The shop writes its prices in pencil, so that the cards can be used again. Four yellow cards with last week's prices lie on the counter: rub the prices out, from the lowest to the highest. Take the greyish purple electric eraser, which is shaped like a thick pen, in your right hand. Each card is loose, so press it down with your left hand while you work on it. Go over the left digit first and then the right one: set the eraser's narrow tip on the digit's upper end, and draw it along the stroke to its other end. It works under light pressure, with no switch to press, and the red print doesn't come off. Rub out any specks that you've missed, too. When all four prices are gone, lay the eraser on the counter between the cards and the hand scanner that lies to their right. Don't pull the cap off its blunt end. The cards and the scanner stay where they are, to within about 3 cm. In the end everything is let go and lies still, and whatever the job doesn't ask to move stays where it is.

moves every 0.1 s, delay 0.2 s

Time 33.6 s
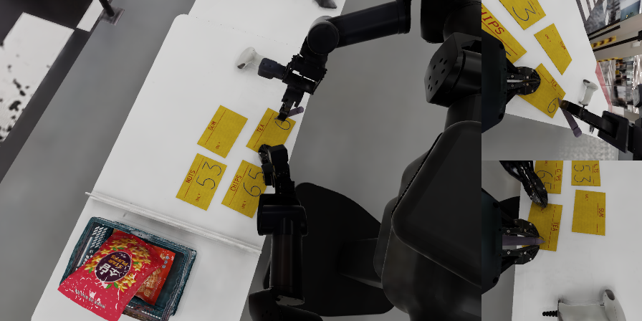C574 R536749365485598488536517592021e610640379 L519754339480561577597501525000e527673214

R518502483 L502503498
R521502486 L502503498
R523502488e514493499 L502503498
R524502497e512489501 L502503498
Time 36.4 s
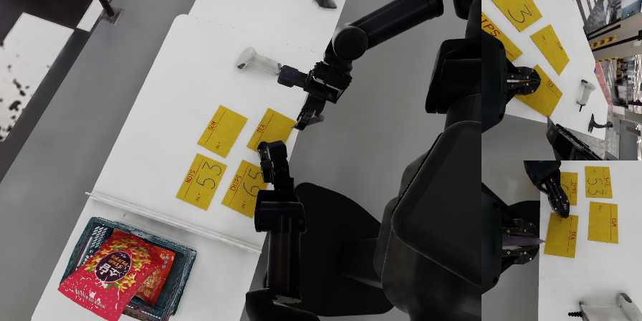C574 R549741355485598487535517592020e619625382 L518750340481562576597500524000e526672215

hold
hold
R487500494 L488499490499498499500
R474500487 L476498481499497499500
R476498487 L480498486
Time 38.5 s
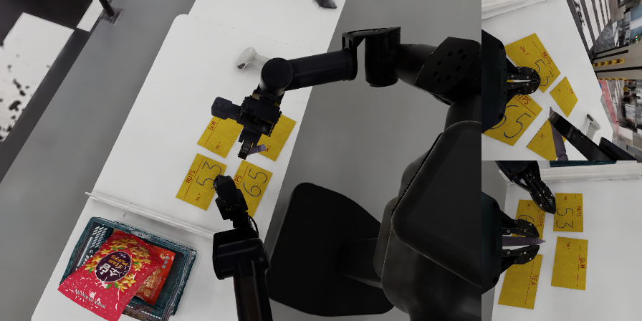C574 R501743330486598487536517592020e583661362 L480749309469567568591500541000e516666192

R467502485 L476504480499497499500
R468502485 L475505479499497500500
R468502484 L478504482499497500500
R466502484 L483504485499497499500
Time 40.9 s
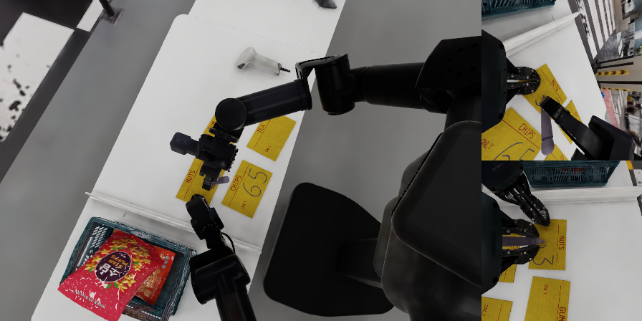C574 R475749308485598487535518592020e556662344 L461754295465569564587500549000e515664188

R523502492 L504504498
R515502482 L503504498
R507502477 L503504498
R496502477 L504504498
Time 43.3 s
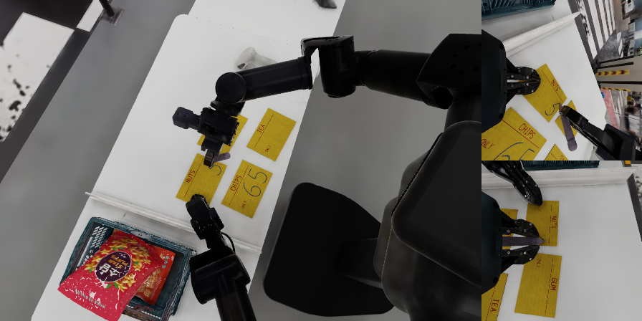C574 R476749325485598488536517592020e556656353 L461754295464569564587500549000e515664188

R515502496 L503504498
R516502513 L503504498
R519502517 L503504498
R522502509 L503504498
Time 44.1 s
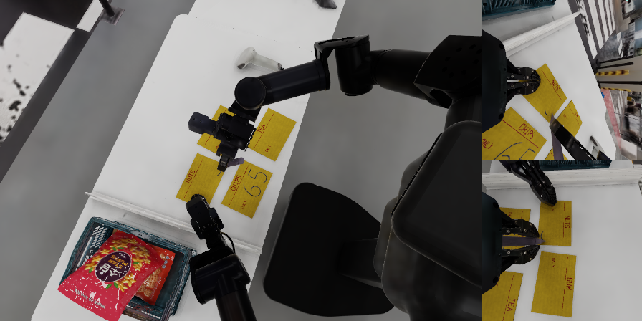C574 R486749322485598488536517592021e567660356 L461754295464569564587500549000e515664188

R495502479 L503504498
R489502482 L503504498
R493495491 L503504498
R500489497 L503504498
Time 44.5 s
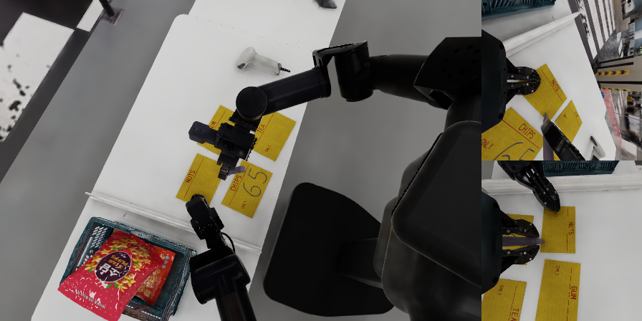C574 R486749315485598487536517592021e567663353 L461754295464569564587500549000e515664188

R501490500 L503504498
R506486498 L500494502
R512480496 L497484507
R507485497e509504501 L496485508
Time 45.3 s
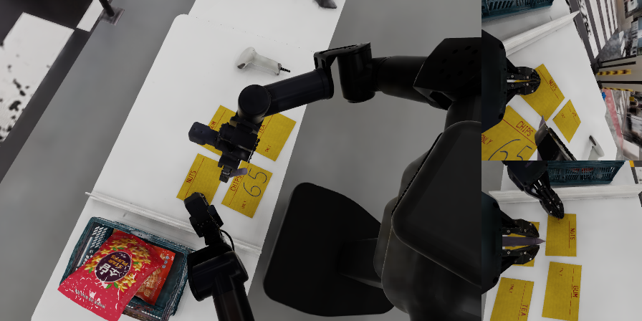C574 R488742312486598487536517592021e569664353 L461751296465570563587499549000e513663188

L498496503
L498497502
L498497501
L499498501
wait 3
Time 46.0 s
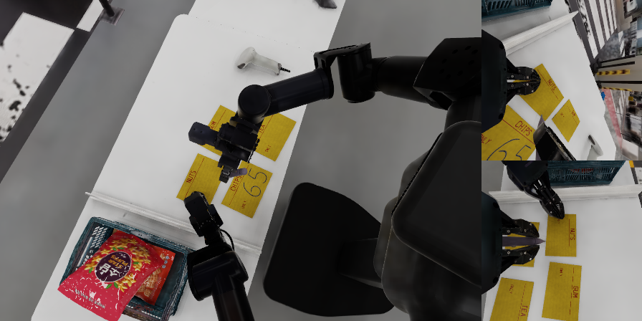C574 R488742312486598487535517592021e569664353 L461751297465570563587499549000e513663188

R506499499 L514498498499503500500
R511499498 L529496496498506500500
R512501499 L531498497498506499500
R513501499 L534500497499506499500
R515501499 L537501495498507499500
R517502499 L542503494498508499500
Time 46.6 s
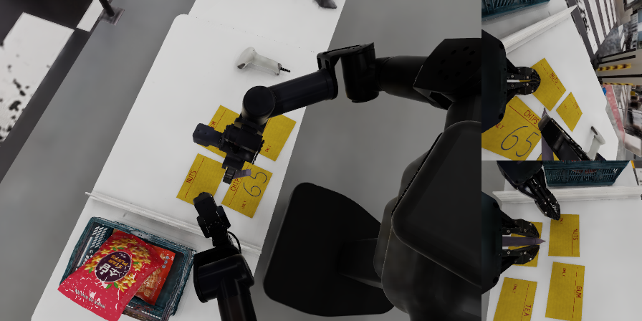C574 R492741311485598487535517592021e572664354 L469749296469570564590500543000e514662184

R517503498 L541503496498508499500
R517504498 L541506495498507498500
R518504499 L542507495498507499500e511504491
R511503500e506497507 L527506496498505499500e509504494
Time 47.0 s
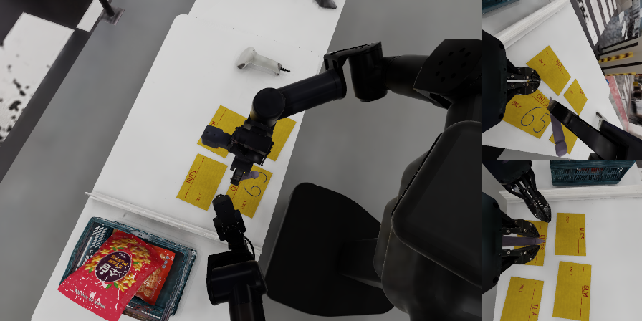C574 R498742309485598487535518592021e577665355 L484749294476572565594501534000e515661179

R514505499e509497507 L527507496499505498500
R519506498 L529506496499506499500
R522508497 L526511496498504499500
R518508497 L513511498
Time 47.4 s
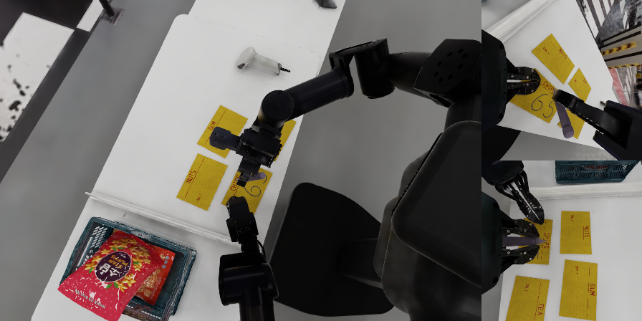C574 R503743309485598487535518592021e582665357 L494751292481573565596501527000e518662177

R510509499 L501510498
R504511501 L500510497
R502511502 L501507498
R501510500 L503505498
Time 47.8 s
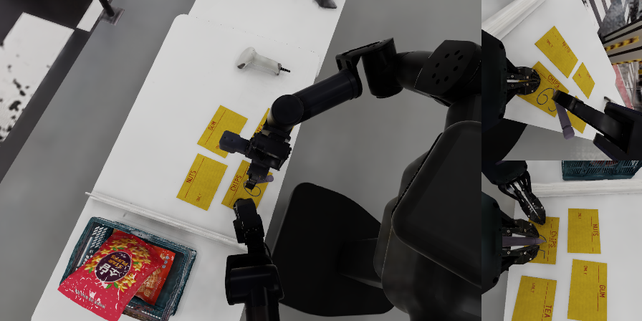C574 R508747308485598487535518592021e586666357 L498754292483574565597501525000e519663177

R501506489 L504504498
R501502480 L504504498
R509502477 L504504498
R515502479 L504504498
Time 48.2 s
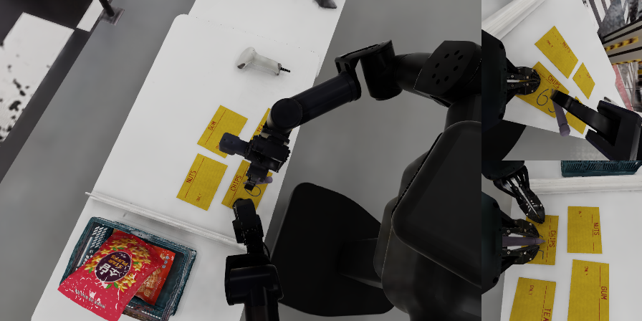C574 R508749307485598488536517592021e586666356 L498754292483574565597501525000e519663177

R518502484 L504504498
R520502483 L503504498
R522502487 L503504498
R524502490 L503504498
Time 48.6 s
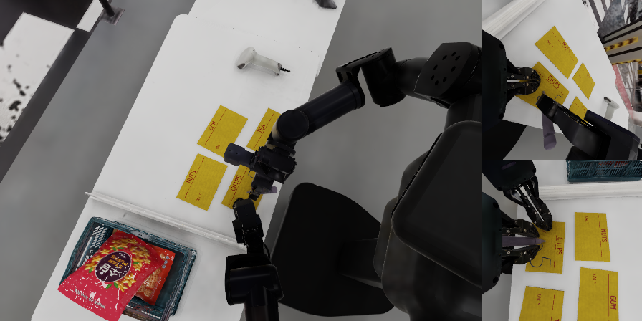C574 R512749299485598487536517592021e589669353 L498754292483574565597501525000e519663177

R524502501 L503504498
R524502509 L503504497
R515502519 L503504497
R507502523 L503504497
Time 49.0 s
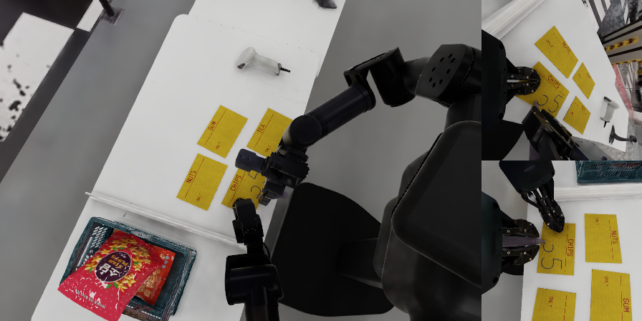C574 R520749296485598486535518592021e594669354 L498754292483574565597501525000e519663177

R496502524 L503504497
R488502522 L503504497
R480502512 L503504497
R478502502 L503504497
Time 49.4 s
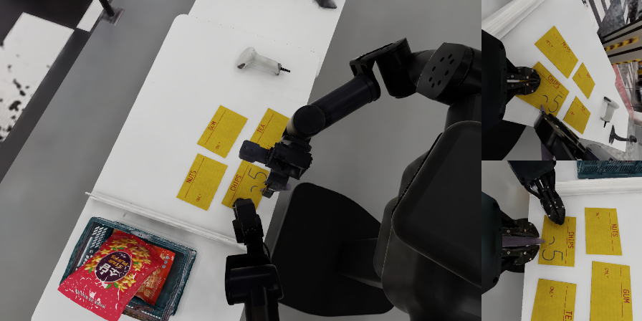C574 R521749302485598485535519592021e596666357 L498754292483574565597501525000e519663177

R487502488 L503504498
R497502481 L503504498
R502496491 L503504497
R503489505 L503504497
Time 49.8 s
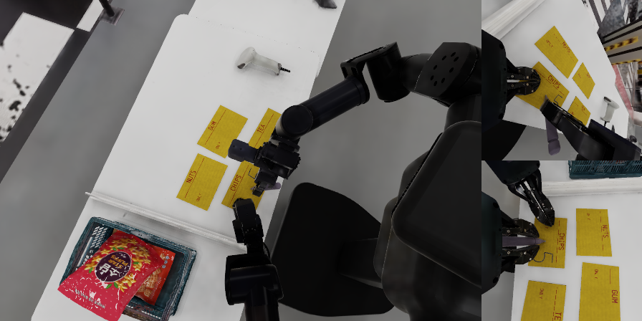C574 R514749301485598487535517592021e591667356 L498754292483574565597501525000e519663177

R501490525 L503504497
R500494534 L503504497
R500497537 L503504497
R500500536 L503504497
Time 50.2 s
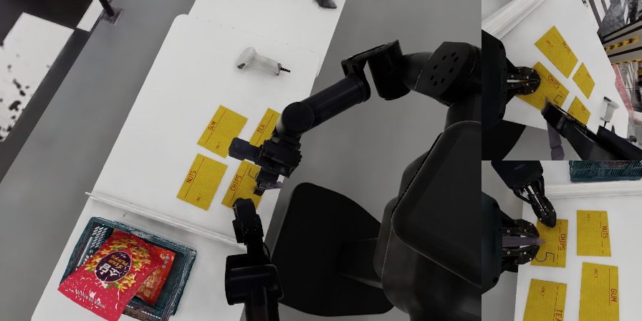C574 R515746304486598486535518592021e591666357 L498754292483574565597501525000e519663178

R500504537 L503504497
R500504527 L503504497
R500504514 L503504497
R500506505 L503504497
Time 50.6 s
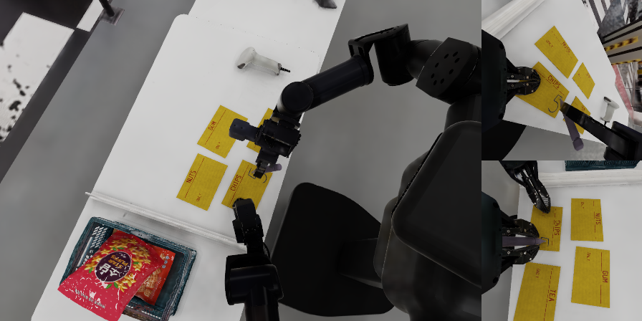C574 R515747316485598486535518592021e593661364 L498754292483574565597501525000e519663178

R501507505 L503504497
R501507503 L503504497
R497505494 L503504497
R494502486 L503504497
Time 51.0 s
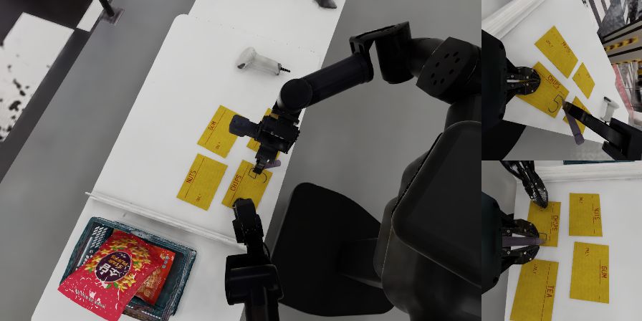C574 R515749320485598487535517592021e593661364 L498754292483574565597501525000e519663178

R494502482 L503504497
R494502482 L503504497
R505502487 L503504497
R517502491 L503504497
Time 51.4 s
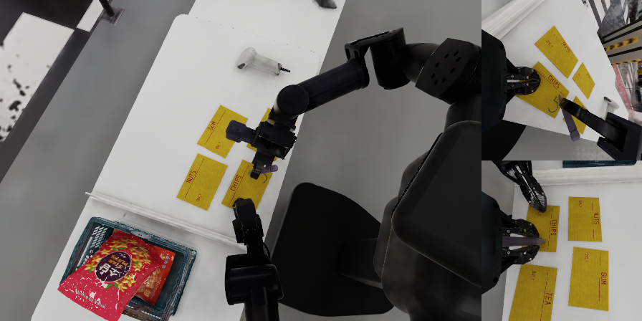C574 R512749316485598487535517592021e591663362 L498754292483574565597501525000e519663178

R522502492 L503504497
R520502491 L503504497
R515502505e512499501 L503504497
R511502522e511493508 L503504497
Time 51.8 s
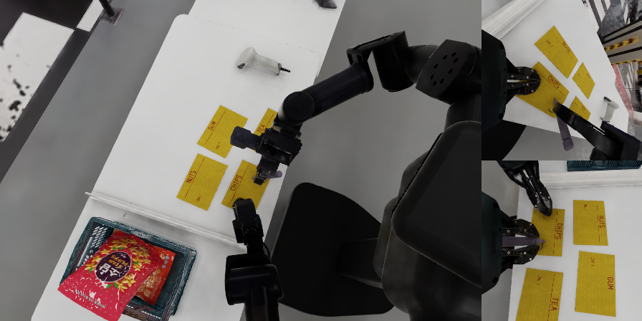C574 R516749311485598487535518592021e594663361 L498754292483574565597501525000e519663178

R515502524 L503504497
R521502516 L503504497
R525502499 L503504497
R524502491 L503504497
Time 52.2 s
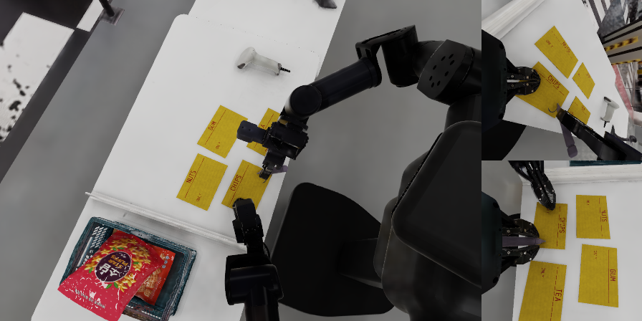C574 R520749316485598487535518592021e598662363 L498754292483574565597501525000e519663178

R517502482 L503504497
R509502477 L503504497
R496502478 L503504497
R488502482 L503504497
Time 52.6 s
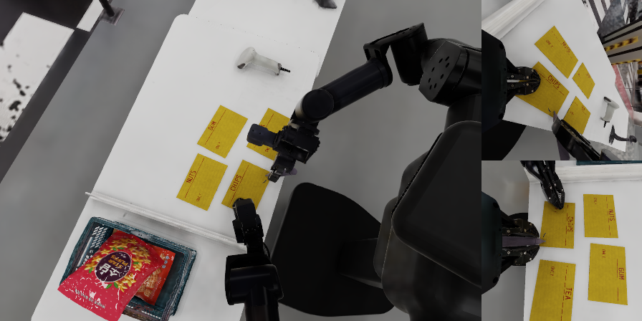C574 R527749314484598488536517592021e603660364 L498754292483574565597501525000e519663178

R491502492 L503504497
R499496497 L503504497
R504490499 L503504497
R503490499 L503504497
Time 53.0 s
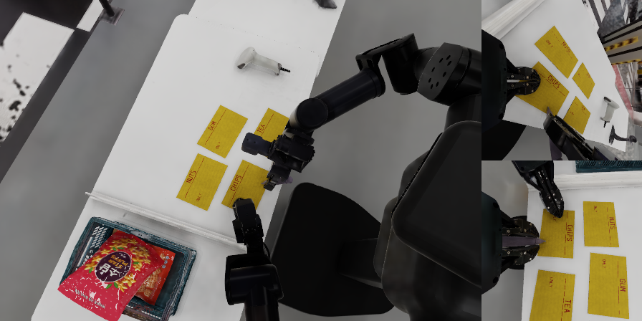C574 R523749307485598487535517592021e600664359 L498754292483574565597501525000e519663178

R507486498 L500494502
R513481496 L497484507
R510487496 L496485507
R504496499 L495490506
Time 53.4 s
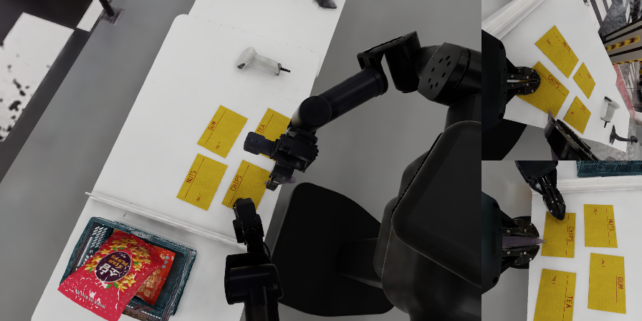C574 R526744306485598487535517592021e601664360 L498754292484575564597500525000e519663178

R501500502 L499498502
R501500502 L499498501
L499498501
L499498501
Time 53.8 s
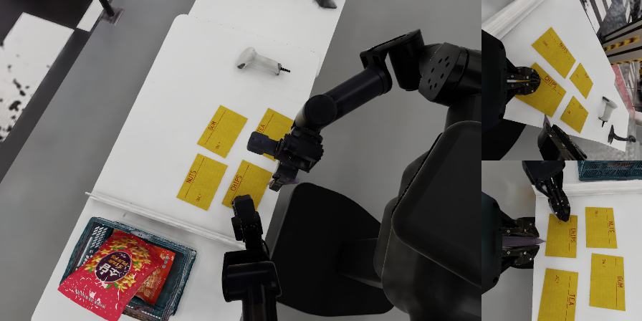C574 R527742305485598487535517592021e603663361 L497751293483575564597500525000e518662178

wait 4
R497499515502500503490 L499492498
R493497530504500507490 L497485495
R494498525504500506490 L496488497
R495498522504500506490 L497491497
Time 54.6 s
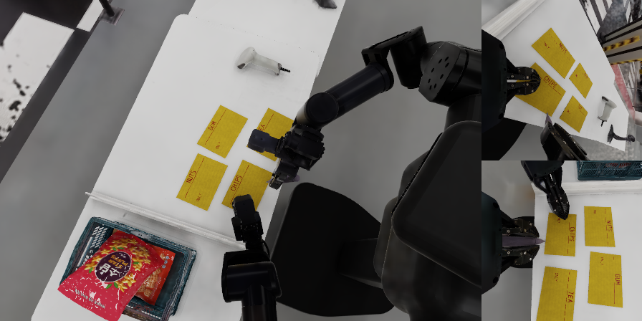C574 R527741307484598488535517592021e604662362 L497750293484575564597500525000e517662177

R493498528504501508490 L499492495
R492498538506501509490 L496490494
R493499536506501509490 L496490495
R494500535505501509490 L497490495
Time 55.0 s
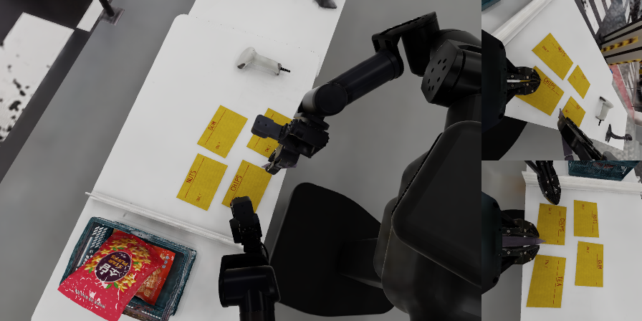C574 R523740321472596495534515593021e609655368 L496745291483575564597500525000e516659174

R494500534505501509490 L497491495
R494501535506501509490 L497492495
R494502535505501509490 L496492494
R495502536505501508490 L497492494
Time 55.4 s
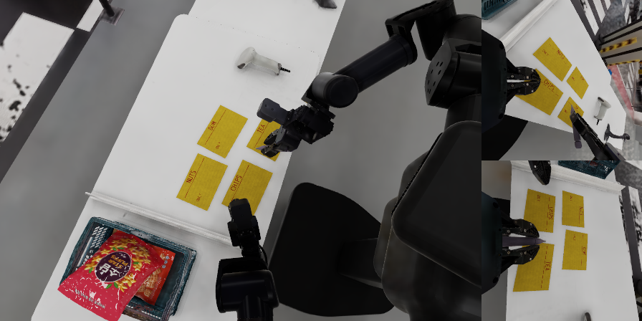C574 R520740334461592502533512593021e613649372 L495741289483575565597500525000e516658172

R494503537506501508490 L497493495
R494504536506501509490e510495499 L498493495
R495505535506501508490e510497498 L497493494
R496506536505502508490 L497493494
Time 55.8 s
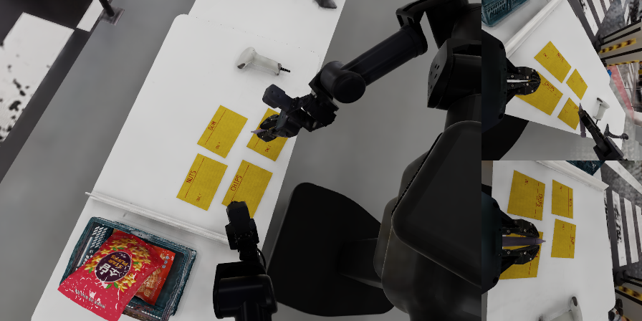C574 R516740349447584510533509594021e618643374 L493738287483575565597501525000e515655169

R494505537505501509490 L497493495
R496506537506501508490 L497493495
R495507537506501508490 L497493495
R494508536505502509490 L497494494
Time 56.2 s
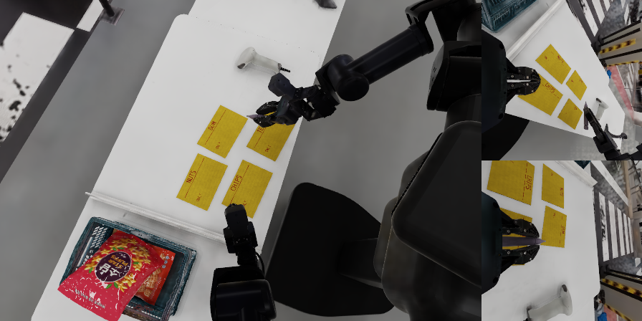C574 R514742362438577516533507594021e620642374 L492736285483575564597500525000e515653167

R495509536505502509490 L497494495
R496509535506501508490 L497494494
R496510536506501508490 L497494495
R494509536505502509490 L497494495
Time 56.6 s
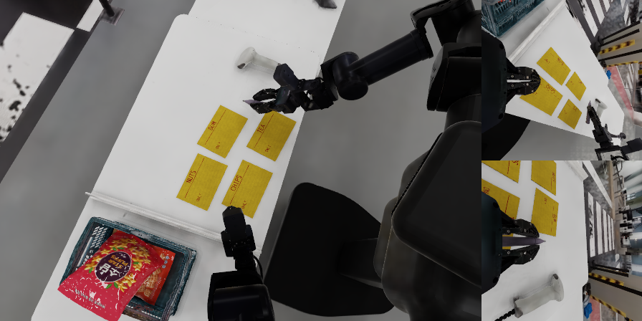C574 R511744378428565523534504594021e622646371 L491733282483575565597501525000e514651165

R497506522503502505490 L499496497
R497506518503501504490 L498496496
R494504519503500506490 L499496495
R497507521503501505490 L497496495
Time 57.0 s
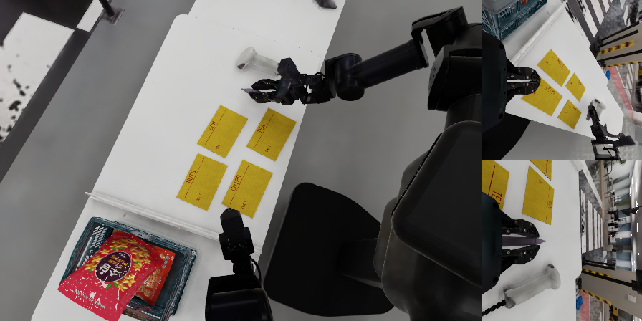C574 R509747389422556528535501594021e621651367 L490731281483574565597501525000e514649163

R497505516503501503490 L499497497
R498507508 L498496497
R498509501 L498496497
R499510498 L498496497
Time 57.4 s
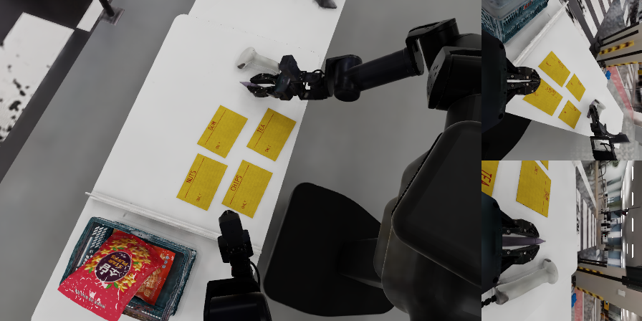C574 R508749396419551531536500593021e618656363 L489729279483575565597501525000e514648162

R498508499 L499497497
R498507499 L499497497
R498504499 L499498498
R498505498 L499499498
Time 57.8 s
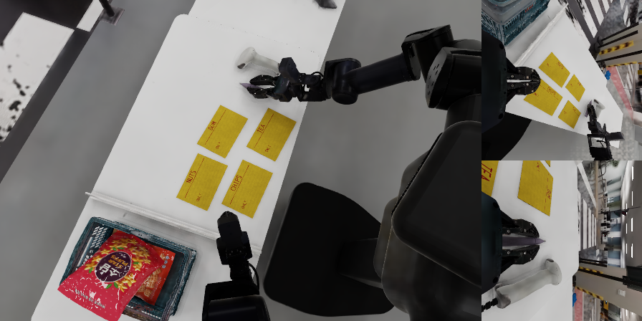C574 R508752397419550531536500593021e617659361 L488728278483574565597501525000e514647161

R498506499e498508492 L499499498
R499505498 L499499498
hold
R501502499
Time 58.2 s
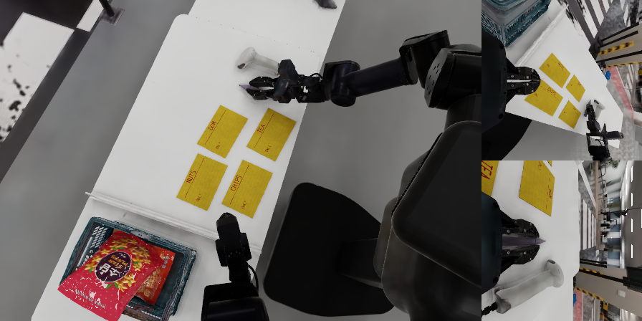C574 R508754396419550531535500594021e616661360 L488728277483575564597501525000e514646160

R500502498
R500502498
R500502498
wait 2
R500501499500500500516
R500501499500500500516
R500500500500500500514
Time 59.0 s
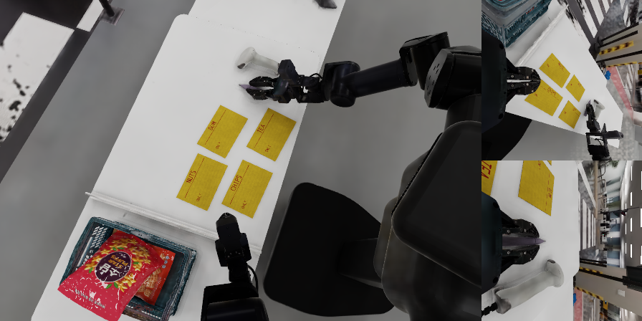C574 R508754397419550531536500593021e616661359 L488727277483575565597500525000e514646160

R500499501500500500506
R500498501
R500498501
hold
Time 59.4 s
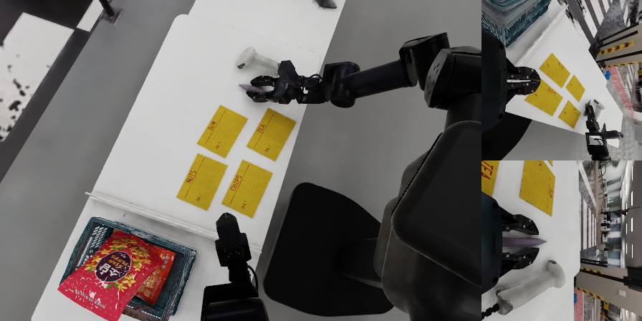C574 R508755396419550531536500593035e616661359 L488727277483575565597500525000e514646160

hold
R501488501500500500508
R502476501500500500508
R504461498500499501507
R507454494
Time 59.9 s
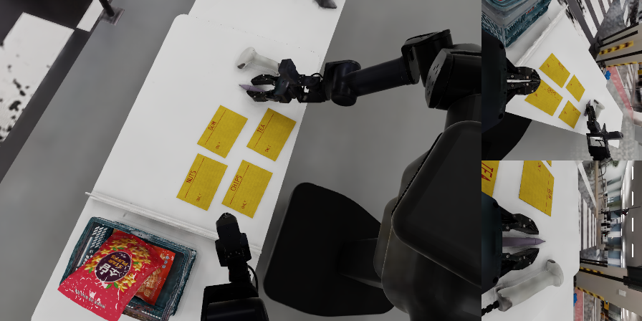C574 R508752397420551531536500593039e618658361 L488727277483575565597500525000e514646160

R508451493
R508451492
R504471493
R501490494
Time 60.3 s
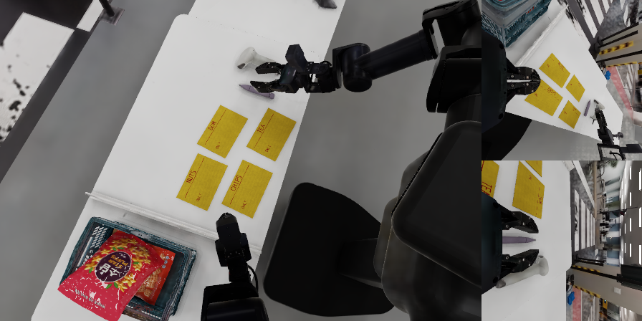C574 R511734396419550531536500593043e625645370 L488727277483575565597500525000e514646160

R502501498
hold
hold
hold
